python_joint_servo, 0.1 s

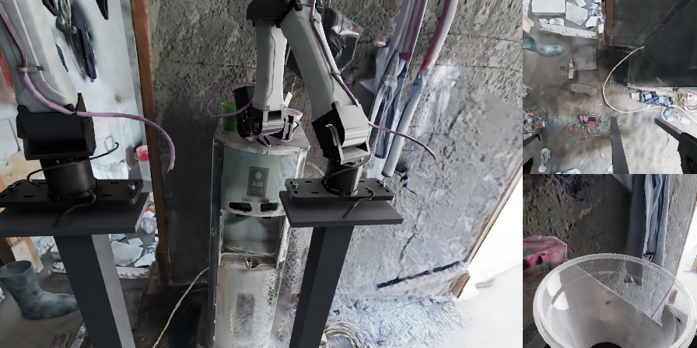R joints 28 130 38 67 79 25, 376 -219 56, 61 -79 -8, -79 -61 0, 63. L joints 14 76 90 -79 6 10, 276 278 305, 45 0 -89, 3 -100 1, 90. Camera -415 -1 286, 88 -16 -46, -14 -99 7
right.servo_j([0.480, 2.271, 0.662, 1.171, 1.374, 0.429])
right.gripper.move(0.063)
left.servo_j([0.236, 1.318, 1.577, -1.380, 0.105, 0.179])
left.gripper.move(0.090)

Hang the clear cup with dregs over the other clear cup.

right.servo_j([0.481, 2.176, 0.645, 1.028, 1.380, 0.352])
right.gripper.move(0.058)
